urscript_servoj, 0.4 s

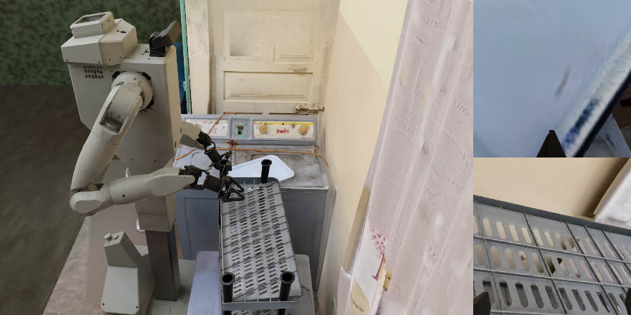R joints 31 -15 0 134 4 -35 -1, 441 -247 600, 94 0 -35, 11 -95 30, 89. L joints -39 23 2 -106 6 28 14, 307 308 288, 58 -18 -79, -34 -94 -4, 0. Camera 567 -1598 1704, -9 82 -56, 99 11 0
servoj([0.5330, -0.2693, 0.0062, 2.3428, 0.0724, -0.6077, -0.0215]) # right
rq_move(2) # right
servoj([-0.6777, 0.3976, 0.0282, -1.8568, 0.0978, 0.4829, 0.2478]) # left
rq_move(255) # left

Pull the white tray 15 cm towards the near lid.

servoj([-0.7325, 0.4045, 0.0670, -1.9731, 0.1123, 0.5762, 0.2612]) # left
